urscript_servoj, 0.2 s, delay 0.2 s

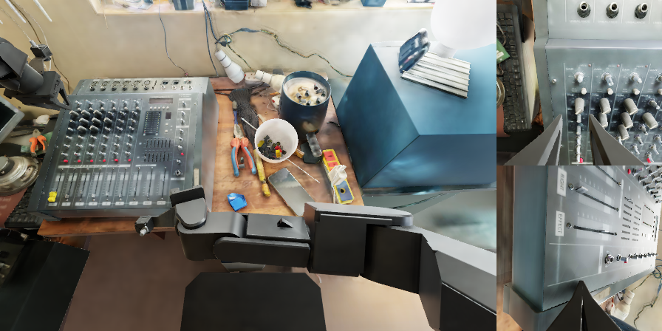R joints -29 1 86 -89 24 8 66, 429 173 114, 72 36 -59, 61 9 79, 0. L joints 62 -53 -73 50 81 -3 -63, 643 511 188, 20 0 -98, 2 -100 1, 28. Torso joints 20. Base. Camera 220 24 611, 50 0 -87, 0 -100 0
servoj([-0.5034, 0.0118, 1.5027, -1.5526, 0.4179, 0.1389, 1.1455]) # right
rq_move(255) # right
servoj([1.0830, -0.9325, -1.2748, 0.8772, 1.4074, -0.0584, -1.1049]) # left
rq_move(183) # left
set_torso([0.020])
set_base([0.000, 0.000, 0.0000])

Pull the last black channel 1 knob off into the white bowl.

servoj([-0.4949, 0.0173, 1.5068, -1.5434, 0.4095, 0.1443, 1.1441]) # right
servoj([1.0830, -0.9299, -1.2748, 0.8772, 1.4114, -0.0596, -1.1049]) # left
rq_move(180) # left
set_base([0.000, 0.000, 0.0003])
